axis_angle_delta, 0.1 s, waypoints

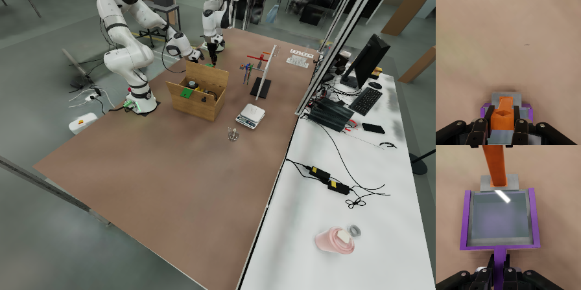R 137 -13 28, 28 31 -91, 75 -67 0, 15. L 213 75 118, 10 11 -99, 75 -66 0, 27. Camera 847 -1159 868, -23 55 -81, 88 47 7

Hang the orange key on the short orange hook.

right position: 0.0 0.0 -0.1; rotation: -0.54 0.48 -0.69 0.2; gripper: 0.0
left position: 0.1 -0.1 0.0; rotation: 0.85 0.48 0.19 0.4; gripper: 0.0
